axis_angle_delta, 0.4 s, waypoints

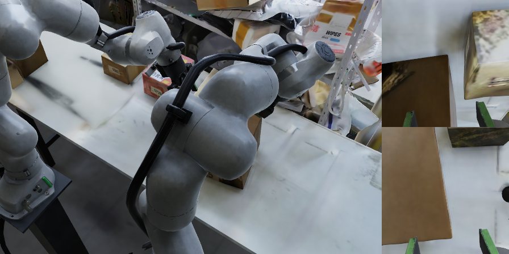R 549 -296 251, 1 39 -92, 99 11 6, 66. L 520 -31 179, 5 -46 -89, 99 11 0, 66. Camera -303 -552 1260, 51 32 -79, 54 -84 0

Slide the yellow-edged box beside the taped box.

right position: -2.8 -4.4 -3.0; rotation: -0.69 0.66 0.31 3.0; gripper: 6.5
left position: -3.6 -1.5 -0.8; rotation: -0.87 -0.16 0.47 1.8
